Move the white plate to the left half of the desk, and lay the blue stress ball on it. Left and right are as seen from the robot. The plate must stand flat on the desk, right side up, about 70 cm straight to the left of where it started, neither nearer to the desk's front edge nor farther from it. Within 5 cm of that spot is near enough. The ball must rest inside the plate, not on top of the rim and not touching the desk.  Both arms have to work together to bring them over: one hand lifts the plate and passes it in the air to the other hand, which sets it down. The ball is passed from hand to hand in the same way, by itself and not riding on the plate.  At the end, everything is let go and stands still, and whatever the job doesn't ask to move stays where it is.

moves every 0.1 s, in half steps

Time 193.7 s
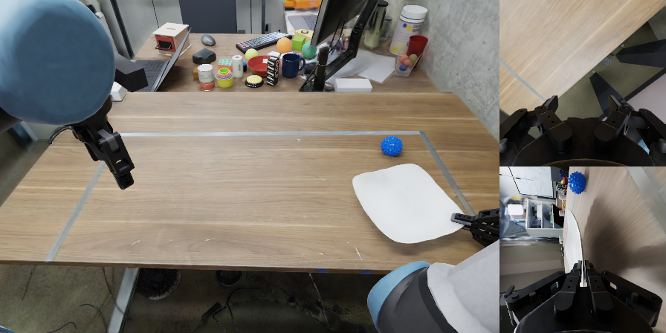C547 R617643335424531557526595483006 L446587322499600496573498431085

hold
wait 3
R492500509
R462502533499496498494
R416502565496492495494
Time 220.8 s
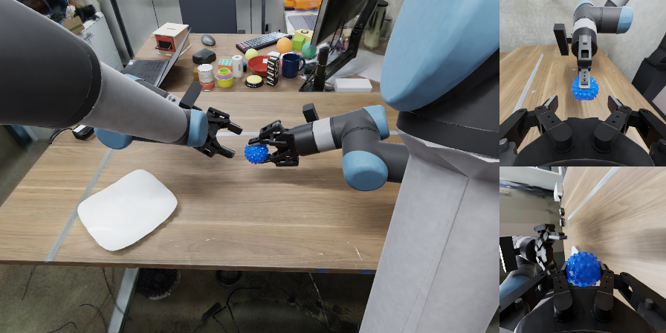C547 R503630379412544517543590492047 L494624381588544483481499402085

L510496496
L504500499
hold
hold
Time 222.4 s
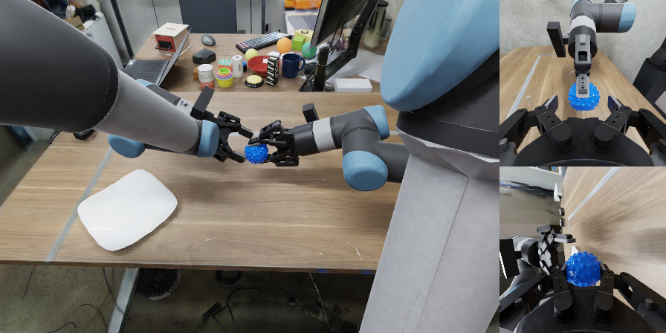C547 R503630379412544517543590492047 L501626379588544482480500402085

L524514494
L522516494500498500494
L522516494500498500494
L519514494500500500485
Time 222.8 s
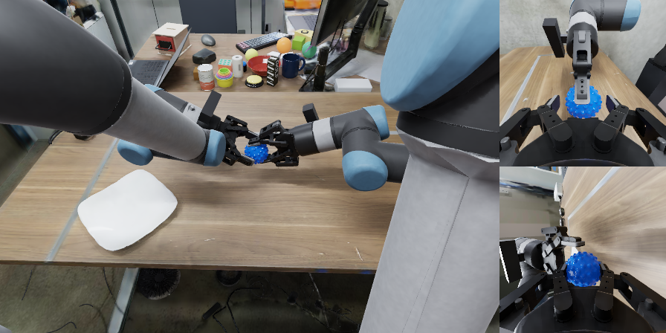C547 R503630379412544517543590492047 L506628378589543483481500402079

L517512495498500501491
L510508499498500501482
L506506500498500501490
L498504501500500500482
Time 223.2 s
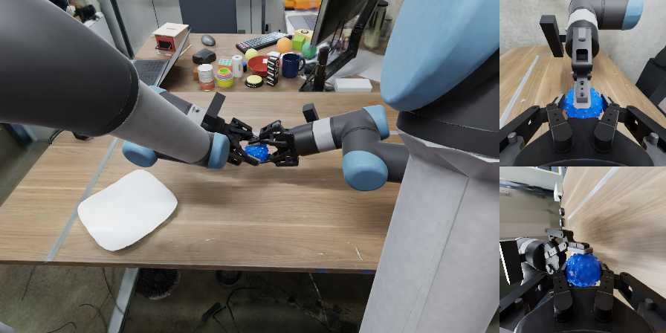C547 R503630379412544517543590492047 L507629377588544483481500402061

L498504501500500500490
L498502501500500500491
hold
hold
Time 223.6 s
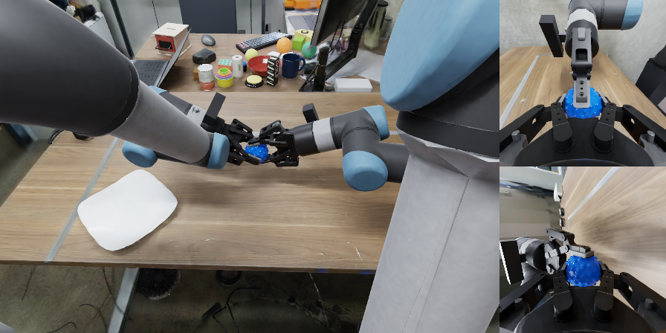C547 R503630379412544517543590492047 L507629377588543483481500402052

hold
R500498500500500500538
R500498500500500500538
R500498500500500500538 L500502500500500500460
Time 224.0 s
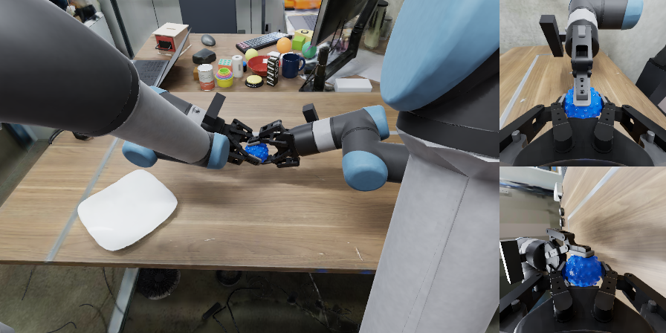C547 R503630379412544517543590491061 L507630377588543483481500402051

R500498500500500500530 L500500500500500500460
R506494500500500500518 L496496501500500500460
R510490499502500499505 L491492502500500500460
R513488499 L489490502500500500460
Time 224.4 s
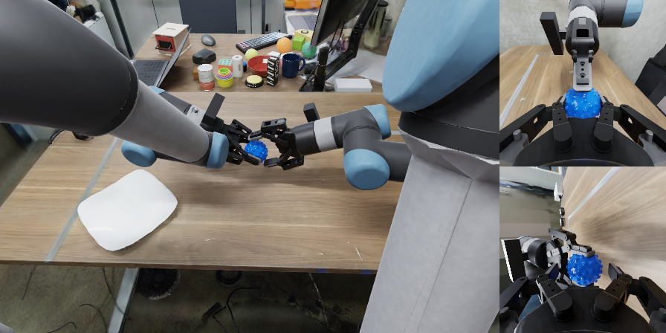C547 R503629378412544516543590491085 L507630377588544482481499402048

R513490499 L490488504500500500460
R518486500 L486482505
R524482497 L478476506
R527480497 L476472506
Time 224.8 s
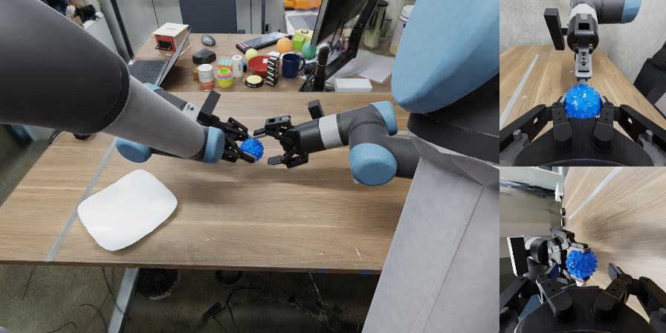C547 R506626378412544516543590492085 L503628378588544482481498402048

R527480497 L476472506
R520486498 L484478503
R513492502 L491484502
R505498503 L498490501
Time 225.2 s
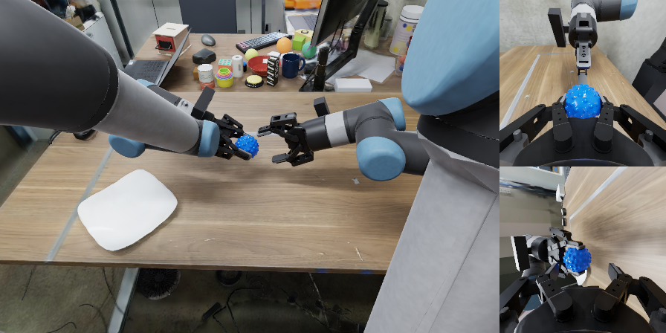C547 R508624377412544517543590492085 L501626378588544482481499402048

R505500503 L498490501
R505500503 L500490500
R505500503 L500490500
L501494502
hold
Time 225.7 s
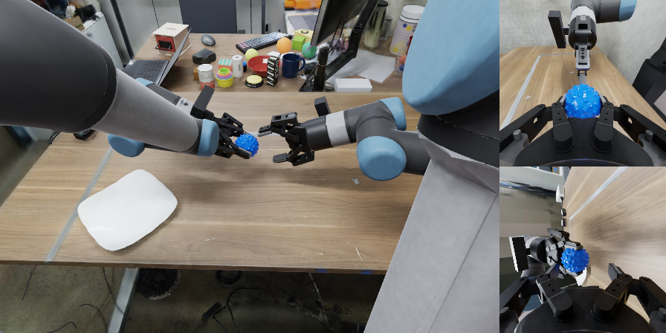C547 R509624377412544517543590492085 L501625378588544482481499402048

hold
L477506501504498505490
L417526506508494515490
L334550502514490528490
L262568483514490541490
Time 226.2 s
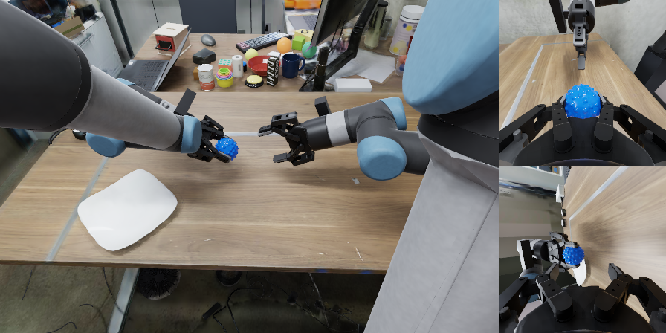C547 R509624377412544517543590492085 L482631379583554488484503401048

L219572447514494546490
L214566408507500547490
L241554381500506540490
L297538381495508531490
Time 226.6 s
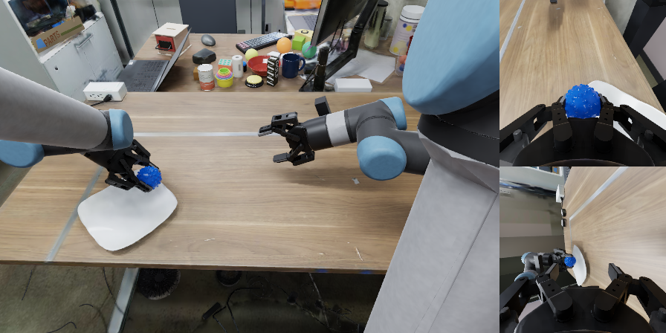C547 R509624377412544517543590492085 L433642363565575491483502401048

L370522412495508518490
L443510457497504508490
L487504488
hold
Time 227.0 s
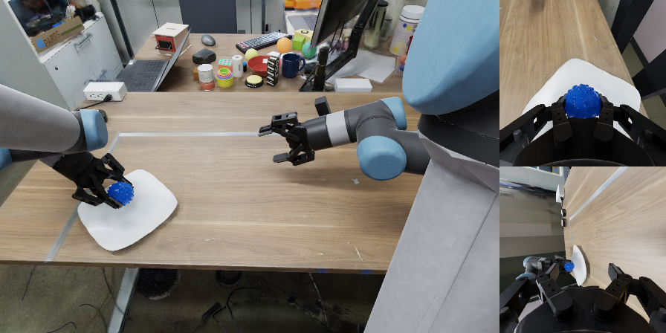C547 R509624377412544517543590492085 L421644354561579488481500402048

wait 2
L502508499
L502512499
L502516499
L502516499
L502518499
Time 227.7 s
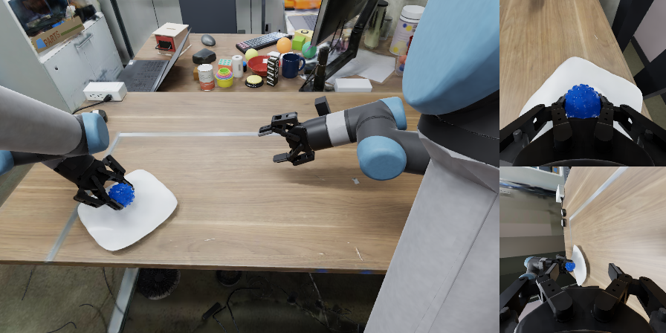C547 R509624377412544517543590492085 L421646354560579488481500402048

L502518499
L500518497
L500516497
L502514499
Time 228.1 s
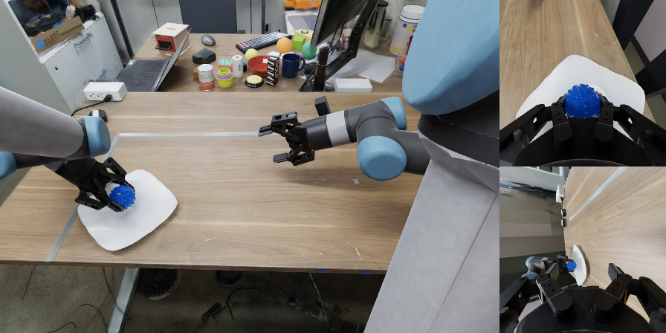C547 R509624377412544517543590492085 L421648354560579488481500402048

L502514499
L500512497
L502512496
L502512496
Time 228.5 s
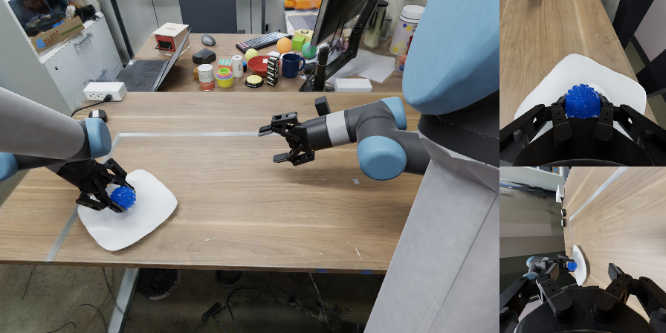C547 R509624377412544517543590492085 L421649354560579488481500402048

L502514499
L502512499
L502512499
L502512499
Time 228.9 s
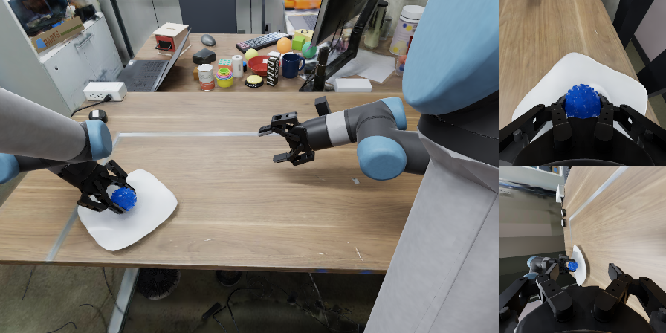C547 R509624377412544517543590492085 L421650354560579488481500402048

L502512499
L502512499
L502512499
L502512499
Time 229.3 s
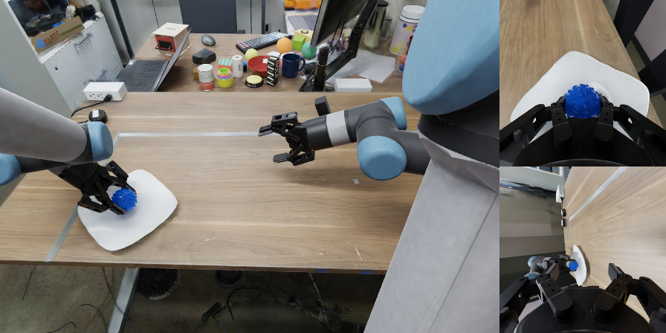C547 R509624377412544517543590492085 L421651354560579488481500402048

L502512496
L502510496
L502508499
L502506499
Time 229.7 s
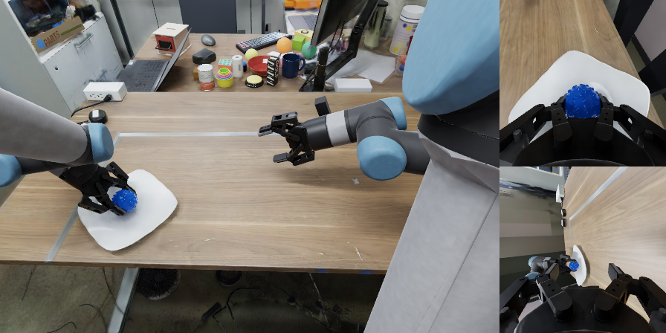C547 R509624377412544517543590492085 L421652354560579488481500402047

L502506499
L502504499
hold
hold
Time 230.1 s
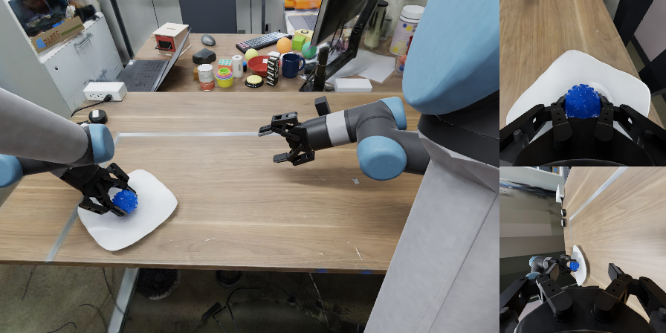C547 R509624377412544517543590492085 L421652354561579488481499402047

L500500500500500500531
L500500500500500500531
L500500500500500500531
L500500500500500500524
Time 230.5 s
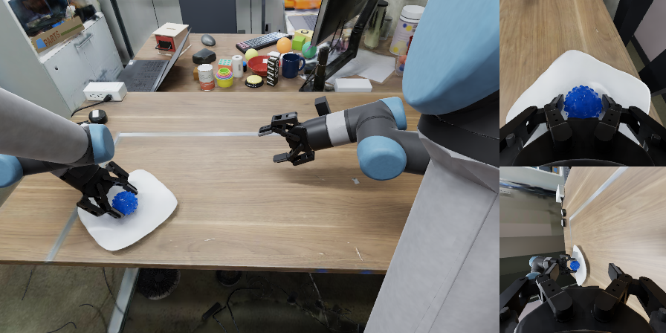C547 R509624377412544517543590492085 L421652354561579488481499402072

L500500500500500500512
hold
L493490501
L487482503
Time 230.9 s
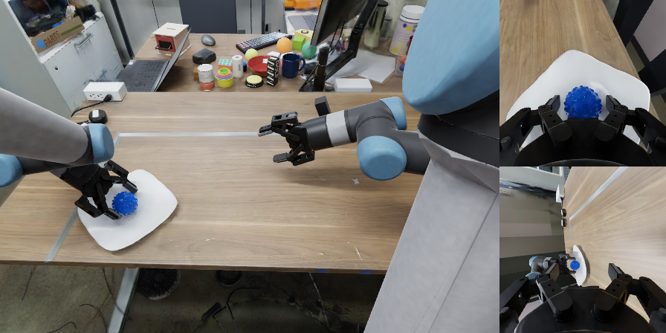C547 R509624377412544517543590492085 L421652354561579487481499402078

L483474505
L481474503
L481470503
L484468503
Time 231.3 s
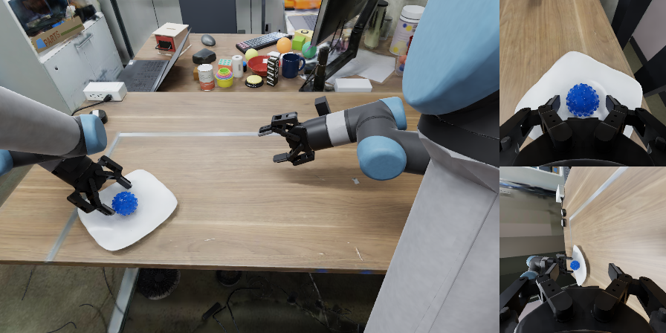C547 R509624377412544517543590492085 L418648354561578487481499402078

L488466505
L490466504
L491466502503500500505
L490464501503500500505
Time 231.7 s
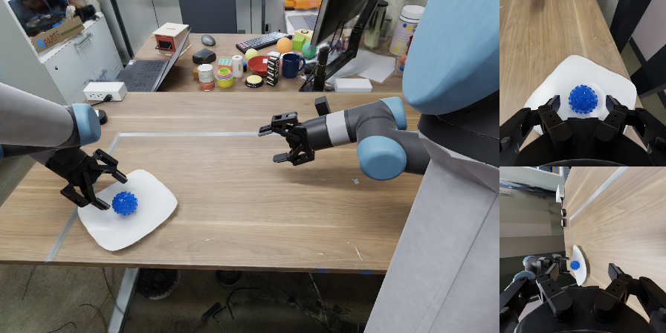C547 R509624377412544517543590492085 L417642355561578487481499402081

L490464501503500500507
L491464502
L494476502
L496486501
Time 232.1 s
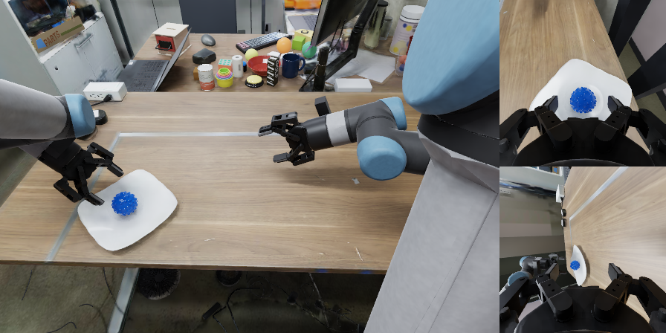C547 R509624377412544517543590492085 L416638355561578487481499402085

L496494501
L496494501
L497496500
hold
